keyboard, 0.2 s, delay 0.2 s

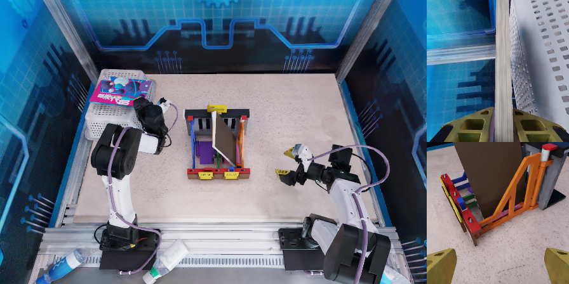R 229 820 379, -79 37 48, 52 0 86, 69. L -308 819 642, -60 7 80, -3 99 -11, 10. Camera 970, -1 87 49, 100 1 0

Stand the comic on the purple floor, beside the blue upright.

L> a1 r2 x10
